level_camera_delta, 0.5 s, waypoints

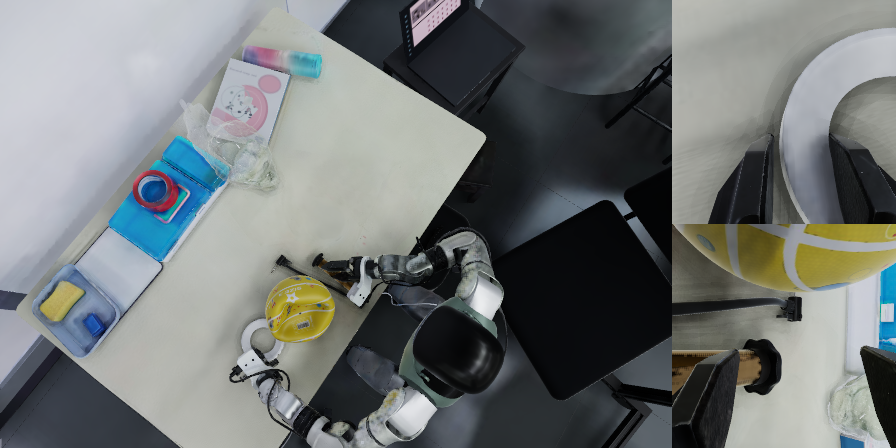R -12 1194 170, -89 46 2, -44 -86 26, 58. L -229 1269 -35, -50 67 55, 78 6 62, 24. Camera 1284, 0 97 24, 100 0 0

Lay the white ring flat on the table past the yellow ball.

R500500500499500500501 L502506500500500500485
